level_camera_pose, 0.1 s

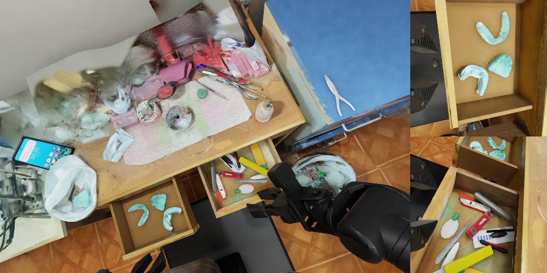R 38 751 -79, -56 83 -5, 64 47 61, 49. L -292 773 -266, 13 92 38, 94 -23 24, 46. Camera 769, -16 97 17, 99 16 0
R510688230444583495564547561049 L427693184513592538594477524046

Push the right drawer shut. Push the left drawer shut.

R512689228444583499569547556049 L427694181514591538593475527047
